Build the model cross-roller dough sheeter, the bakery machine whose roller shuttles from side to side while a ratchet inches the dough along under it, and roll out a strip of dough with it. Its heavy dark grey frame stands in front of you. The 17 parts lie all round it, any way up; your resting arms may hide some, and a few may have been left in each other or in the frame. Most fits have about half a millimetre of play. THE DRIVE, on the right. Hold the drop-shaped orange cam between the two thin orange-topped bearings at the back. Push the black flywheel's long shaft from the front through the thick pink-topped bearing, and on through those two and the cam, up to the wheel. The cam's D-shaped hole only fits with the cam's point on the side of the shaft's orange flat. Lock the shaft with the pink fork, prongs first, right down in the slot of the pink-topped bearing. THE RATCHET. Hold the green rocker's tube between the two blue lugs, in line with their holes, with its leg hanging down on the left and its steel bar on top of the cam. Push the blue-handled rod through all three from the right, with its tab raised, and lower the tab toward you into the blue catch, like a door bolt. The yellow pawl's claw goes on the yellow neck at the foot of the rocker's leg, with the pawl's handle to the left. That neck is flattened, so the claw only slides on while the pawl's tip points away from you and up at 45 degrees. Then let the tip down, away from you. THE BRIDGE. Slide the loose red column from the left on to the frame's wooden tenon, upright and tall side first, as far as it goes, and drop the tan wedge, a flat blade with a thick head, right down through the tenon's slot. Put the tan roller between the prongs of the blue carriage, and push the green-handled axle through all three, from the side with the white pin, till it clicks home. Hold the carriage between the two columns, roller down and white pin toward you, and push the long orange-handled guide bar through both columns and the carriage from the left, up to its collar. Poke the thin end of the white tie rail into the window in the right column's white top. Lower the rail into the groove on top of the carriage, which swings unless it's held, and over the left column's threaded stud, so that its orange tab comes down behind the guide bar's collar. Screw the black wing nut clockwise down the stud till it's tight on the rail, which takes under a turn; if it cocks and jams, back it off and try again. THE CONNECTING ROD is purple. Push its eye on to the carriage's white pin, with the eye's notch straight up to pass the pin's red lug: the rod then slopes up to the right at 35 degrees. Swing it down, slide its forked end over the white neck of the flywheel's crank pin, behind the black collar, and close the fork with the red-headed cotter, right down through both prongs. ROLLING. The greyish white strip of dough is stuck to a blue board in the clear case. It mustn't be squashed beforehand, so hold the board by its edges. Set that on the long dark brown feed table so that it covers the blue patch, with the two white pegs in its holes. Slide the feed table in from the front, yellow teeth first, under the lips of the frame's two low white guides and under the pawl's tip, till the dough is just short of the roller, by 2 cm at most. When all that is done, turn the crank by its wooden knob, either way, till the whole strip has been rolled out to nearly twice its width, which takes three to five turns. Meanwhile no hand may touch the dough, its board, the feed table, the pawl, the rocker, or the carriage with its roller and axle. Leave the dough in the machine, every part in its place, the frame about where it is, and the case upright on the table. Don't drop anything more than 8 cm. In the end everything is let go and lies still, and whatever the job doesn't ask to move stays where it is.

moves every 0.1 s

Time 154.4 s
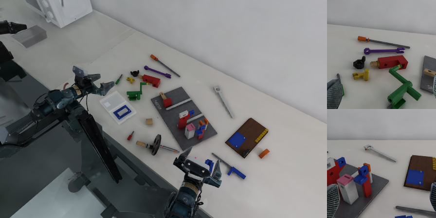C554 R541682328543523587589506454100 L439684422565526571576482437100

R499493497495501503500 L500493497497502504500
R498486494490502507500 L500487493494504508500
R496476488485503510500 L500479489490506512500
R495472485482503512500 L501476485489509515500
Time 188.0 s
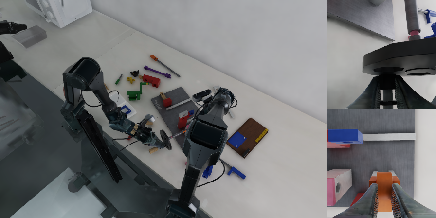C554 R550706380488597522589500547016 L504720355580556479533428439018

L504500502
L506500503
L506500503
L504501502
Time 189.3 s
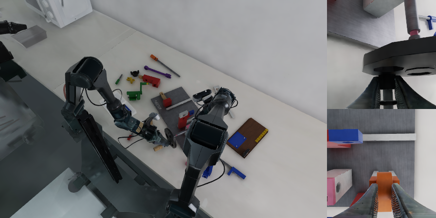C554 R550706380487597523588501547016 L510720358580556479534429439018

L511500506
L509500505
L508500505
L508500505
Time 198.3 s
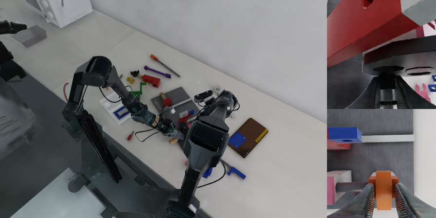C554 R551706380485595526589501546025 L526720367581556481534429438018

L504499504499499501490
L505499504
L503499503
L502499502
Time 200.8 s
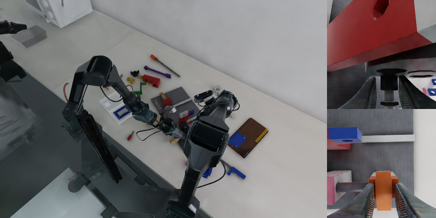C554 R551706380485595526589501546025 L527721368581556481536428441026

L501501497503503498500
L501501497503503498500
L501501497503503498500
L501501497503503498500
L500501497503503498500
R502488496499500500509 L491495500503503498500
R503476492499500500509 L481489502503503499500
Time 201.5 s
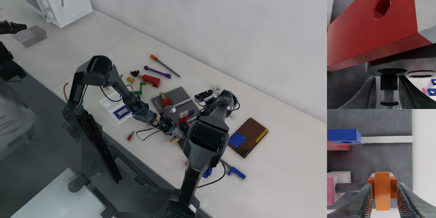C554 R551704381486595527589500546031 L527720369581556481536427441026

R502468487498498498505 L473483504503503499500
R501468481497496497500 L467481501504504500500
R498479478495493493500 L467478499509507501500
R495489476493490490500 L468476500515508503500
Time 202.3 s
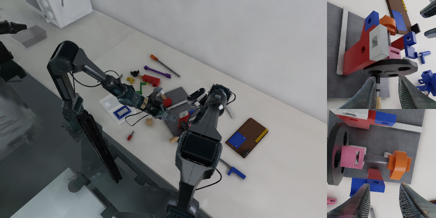C554 R547694371497598519578490562033 L515697378582556490535436432026

R493505477493489488500 L470488509521510509500
R493505478493489488500 L470486511522510509500
R494505479494489488500 L472486511521510508500
R495505481495489488500 L471487515521509509500
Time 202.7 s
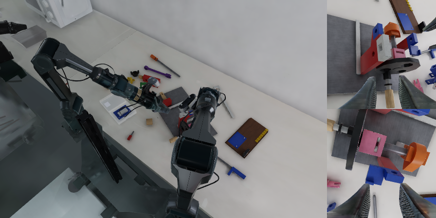C554 R544694365507599513568486572033 L508688383579561497535450421026

R495505481495488488500 L470488518521510510500
R496505483495488488500 L470489518520510510500
R496505483496488488500 L470489517518511511500
R496505483496488488500 L469489518518510511500
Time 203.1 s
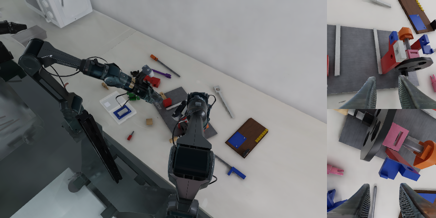C554 R541695360518598511555481582033 L501680392575566504535466413026

R496505484496488488500 L470489519519510511500
R496505484496488488500 L470488519518510512500
R497506484497487488500 L471486520518510512500
R497506484497487488500 L472485520518510512500
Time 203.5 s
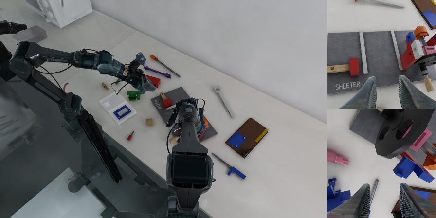C554 R538697355528596511540479589033 L493672401571570512534481408026

R495508483497485486500 L474483517516511512500
R493509482496483485500 L475480514514512513500
R491512480496481484500 L482490506510511511500
R490514479496480484500 L488501498507509508500
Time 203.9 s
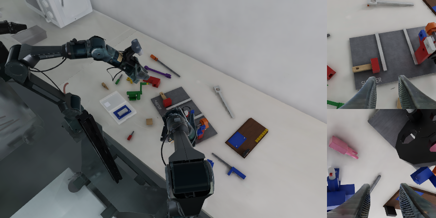C554 R535700349539591514518478596033 L487663407567573516530493405026

R488517479496480485500 L493510494504507507500
R488518479496479485500 L495512494504507506500
R487520478496479485500 L496511494504507506500
R487521477495480485500 L497511493504507505500
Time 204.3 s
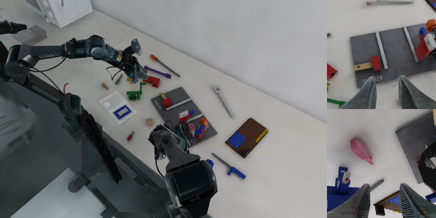C554 R529706342548585521491481598033 L487663407566574515528495404026

R493514484497487489500 L497510495503505505500
R495514485496488489500 L498509495502503504500
R497515485496488488500 L498507497501502503500
R498515484495488488500 L499505499
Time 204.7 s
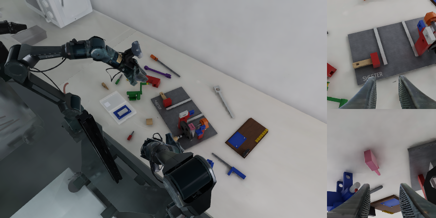C554 R524710338552581527474485595033 L486664406564575514525497403026

R500512486496488488500 L500503500
R501510488496489488500
R502508489497490489500
R504506490497492489500
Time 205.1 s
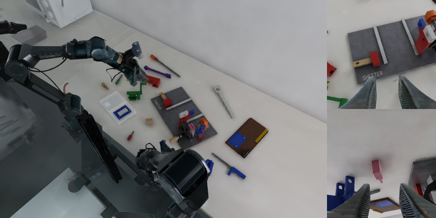C554 R522713335554578531461490592033 L486665406564576514525497403026

R506504492498494491500
R507504493498494490500
R507504493498492490500
R506504493498491489500
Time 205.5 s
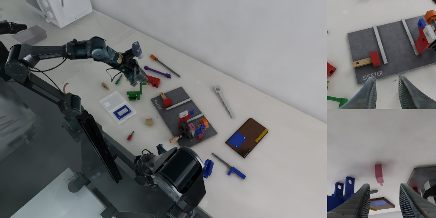C554 R521715333556575535453493588033 L486665406564576514525497403026

R507502494498493490500
R508501496499496492500
R509499497499498493500
R510499498499499494500
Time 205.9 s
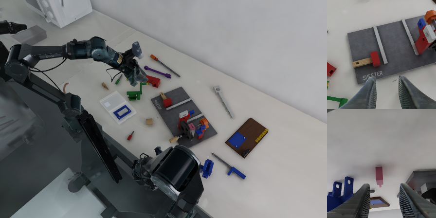C554 R520716332556574537449495586033 L486665406564576514525497403026

R510499498499500494500
R510499498499500494500
R509499498500500495500
R506499499
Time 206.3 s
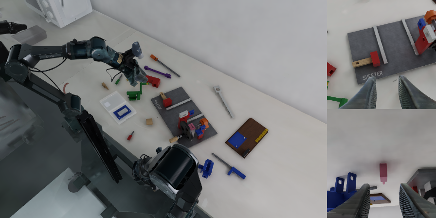C554 R522716332559572537449498586033 L486665406564576514525497403026

R503499500
hold
hold
hold
R505507504
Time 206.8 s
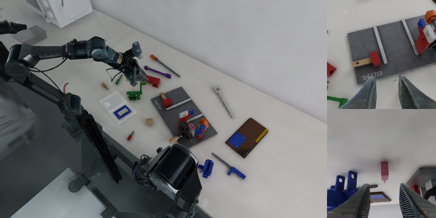C554 R523715332560571537449499586033 L486665406564576514525497403026

R511514508
R509513507
R508514508499499502500
R508514508
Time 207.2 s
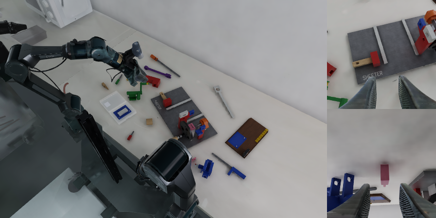C554 R527719334561570537448500585033 L486665406564576514525497403026

R508513507
R506512506
R505511504
R504510503
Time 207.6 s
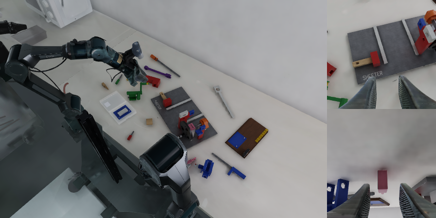C554 R529722337560570538448499585033 L486665406564576514525497403026

R504509503
R503507502
R503507501
R503507501
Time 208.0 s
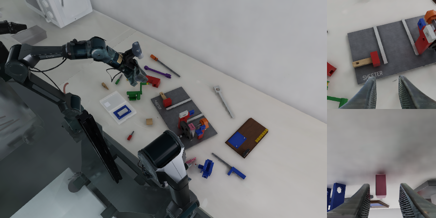C554 R530724338560570538447499585033 L486665406564576514525497403026

R503507501
R502505500
R500504499
R500503499
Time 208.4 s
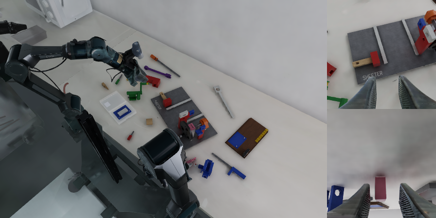C554 R531725338560570538447499585033 L486665406564576514525497403026

R500503498
R500502498
R499502499
hold
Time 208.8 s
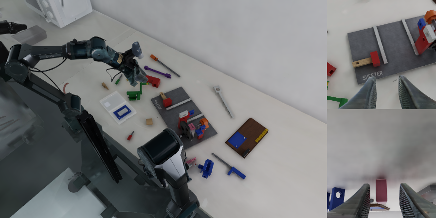C554 R531725338560571537448499585033 L486665406564576514525497403026

hold
hold
hold
R500500500500500500466
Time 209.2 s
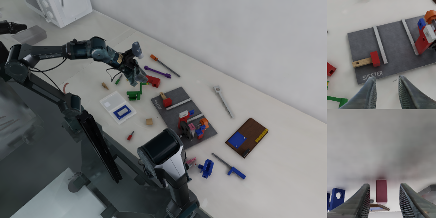C554 R531726338559571537448499585026 L486665406564576514525497403026

R500500500500500500466
R500500500500500500481
R500500500500500500489
R500500500500500500490
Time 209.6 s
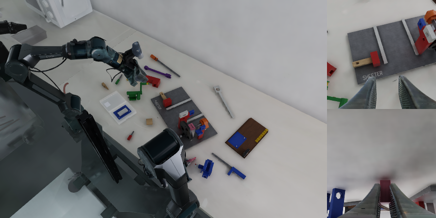C554 R531726338559571537448499585011 L486665406564576514525497403026

R500500500500500500490
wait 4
R500489499 L507504496495499500533
R501479499 L514509492490498500533
R499470504502504503490 L523512486484496500520
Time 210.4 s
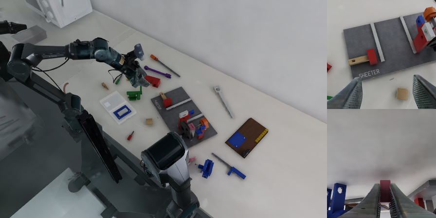C554 R530722338558572537448499585011 L488668404562578511526493404057

R499465510503508504490 L529511483480494498500
R497466516505513509490 L533509482478493497500
R497469518505516512490 L535509481477493497500
R498472517505517515490 L536509480477492497500
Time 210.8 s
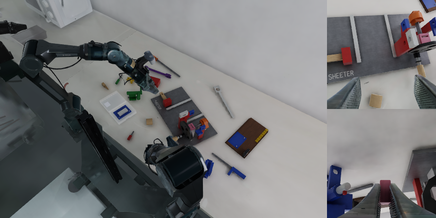C554 R530713342556577531462490592011 L497674398560580496532471410059

R499473517505517516490 L536508480477492497500
R500474515506516516490 L537508479478491498500
R501474515506516516490 L537507478478491498500
R503474514506516517490 L538507477478490498500
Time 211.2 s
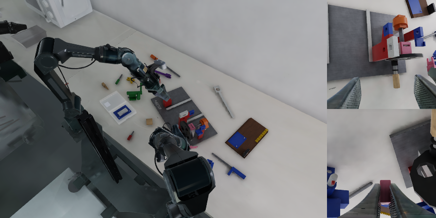C554 R530706347546585526484480597011 L508679391561578483540452422059

R503474513507516517490 L538507477478490498500
R504475512507515518490 L535506479480491499500
R504475512508515518490 L532505481482492499500
R504476512508514518490 L522500488488494498500
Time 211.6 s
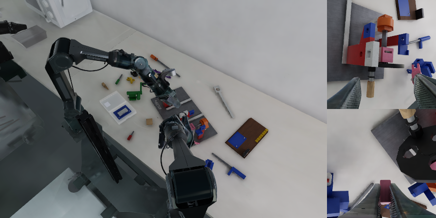C554 R532700350534591523508473596011 L518684384561574472547438437059

R503476513509514518490 L513496494494496498500
R502477513509514519490 L507494499498497498500
R502477513510514519490 L505494501499498498500
R501478513510513519490 L504495502499498498500
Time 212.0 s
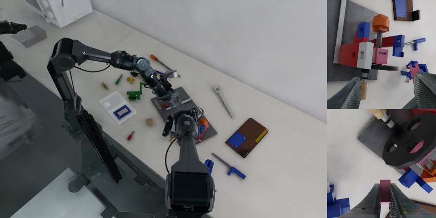C554 R534695353519595525530470590011 L519684383562573471548435441059

R501479513510512519490 L504495502
R500480513510512519490 L503496502
R499480514510512519490 L502496502
R498481515511512519490 L501498501
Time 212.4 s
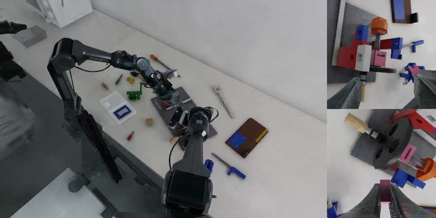C554 R535691356503595531551471581011 L520683383563572471548435441059

R498482516511512520490
R498484517510511520490
R498486519510511520490
R498488520510511520490
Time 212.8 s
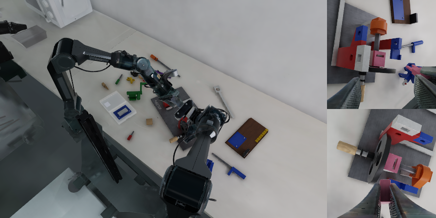C554 R535688361488590541568477570011 L520683383564572471547434441059

R498488520510511520490
R499489521510510520490
R500489522510510521490
R501492523510510520490
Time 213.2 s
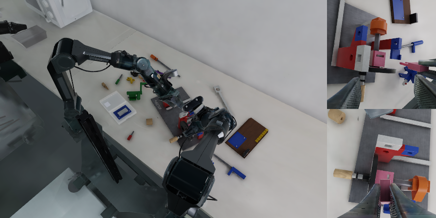C554 R535687367475582552581488558011 L520683383564572471547434441059

R501494523510511520490
R501501519508509516490
R501507514506507512490
R501509509504504508490
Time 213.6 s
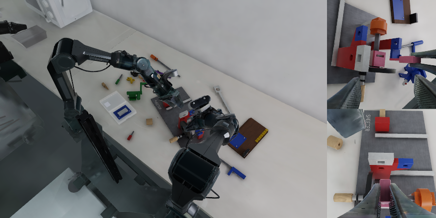C554 R535688371466573560587500549011 L520683383564572471547434441059

R502509507503503504490
R502507505503501501490
R501507503
R501506503
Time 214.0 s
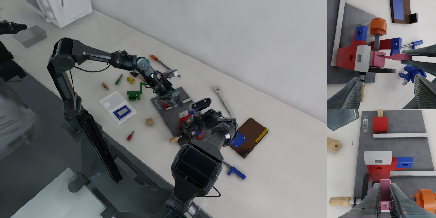C554 R535692372465571561588502548011 L520683383564572471547434441059

R501506503
R502506503
R501504502
R501501502
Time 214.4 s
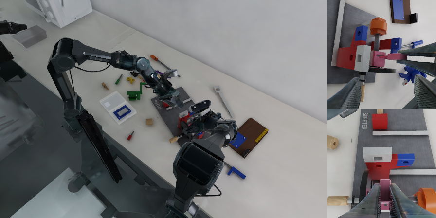C554 R536694372466571561588501548011 L520683383564572471547434441059

R501499502
R501498503
R501498502
R501499502
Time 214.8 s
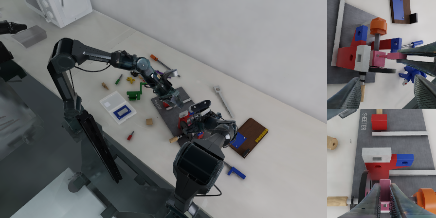C554 R536694373466571562588501548011 L520683383564572471547434441059

hold
hold
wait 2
R500500499498501499490
R500500498497501498490
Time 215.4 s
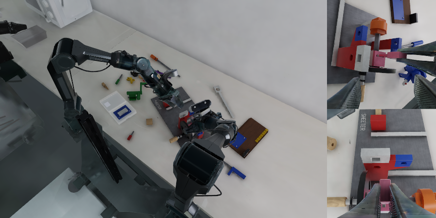C554 R536694373467571562588501547010 L520683383564572471547434441059

R500500499497501499490
hold
R499496501
R499496501
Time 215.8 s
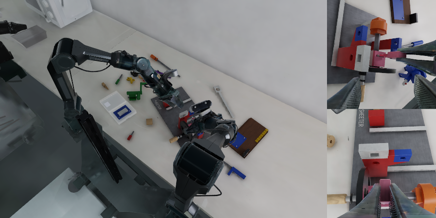C554 R537695372467573561589502545010 L520683383564572471547434441059

R499496501
R498496501
R499497501
R499497500
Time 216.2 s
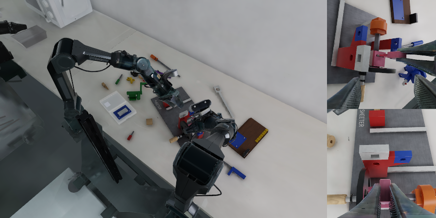C554 R536694372468573560589501546010 L520683383564572471547434441059

R500498500
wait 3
R499500500500499499490
R498500501
hold
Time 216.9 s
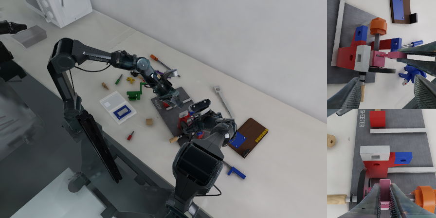C554 R536694373468573560588500547010 L520683383564572471547434441059

hold
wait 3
R501501500501500499490
hold
hold
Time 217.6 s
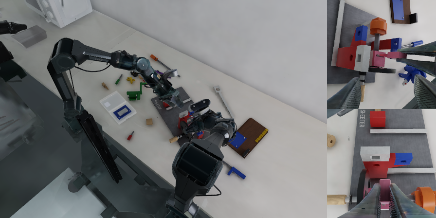C554 R536694373468573560588499547010 L520683383564572471547434441059

R500504500
R500506499
R499508499
R499510498499500500490
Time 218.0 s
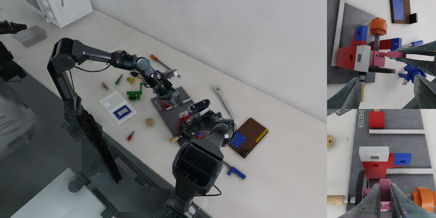C554 R536694373469573561588498547010 L520683383564572471547434441059

R499509498
R499508498
R499510498
R498513499
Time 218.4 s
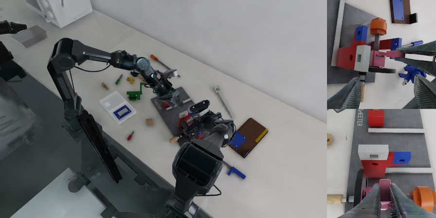C554 R537695373470573562588497547010 L520683383564572471547434441059

R498513499
R498511499
R498509498
R499509498498500502490
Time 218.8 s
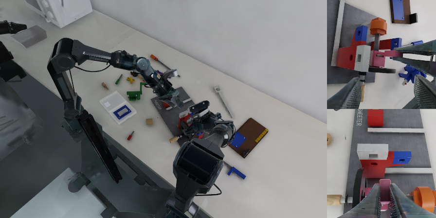C554 R536696373470572562588497547010 L520683383564572471547434441059

R499509498498500502490
R499509497498500502490
R498508497497499502490
R498508496497499501490
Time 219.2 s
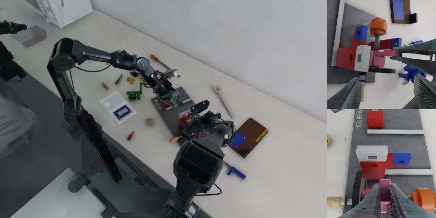C554 R536696374469572563588497547010 L520683383564572471547434441059

R498507496
R498508496
R499508496
R499507497
R498507497
R498507497
R499507497
R499507497
R499507497
R499507497
R499504497
R500502497
R500500497
R499498497498500501490
R498495497
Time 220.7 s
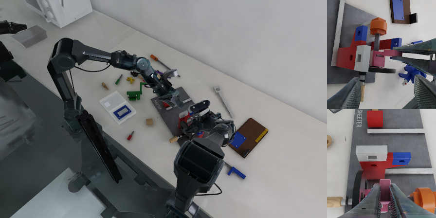C554 R536696374469572562589499546010 L520683383564572471547434441059

R498493497
R498494497
R498494498
R498494498
